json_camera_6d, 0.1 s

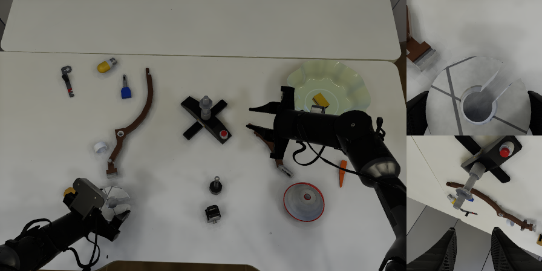R 112 -36 745, -65 -16 74, -15 99 8, 27. L -214 159 811, 38 -18 91, 81 54 -23, 78. Camera 863, 0 -38 -93
{"right": {"position": [0.112, -0.036, 0.745], "rotation": [0.744, 0.058, 0.665, -0.150, 0.985, 0.081], "gripper": 0.027}, "left": {"position": [-0.214, 0.159, 0.811], "rotation": [0.451, -0.820, -0.354, 0.808, 0.543, -0.229], "gripper": 0.078}}

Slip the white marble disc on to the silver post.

{"right": {"position": [0.112, -0.036, 0.745], "rotation": [0.744, 0.058, 0.666, -0.149, 0.985, 0.081], "gripper": 0.028}, "left": {"position": [-0.212, 0.157, 0.811], "rotation": [0.447, -0.821, -0.354, 0.810, 0.540, -0.229], "gripper": 0.036}}
